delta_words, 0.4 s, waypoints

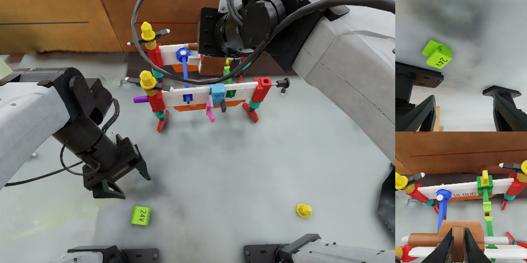R 38 271 334, -17 68 71, 98 16 8, 10. L -138 429 80, 34 88 -34, 80 -8 59, 61. Camera 553, 0 90 43, 100 0 0

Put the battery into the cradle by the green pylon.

R left 3 down 21 away 43 ccw 1 tipright 10 close 10 L right 0 tipaway 0 open 1
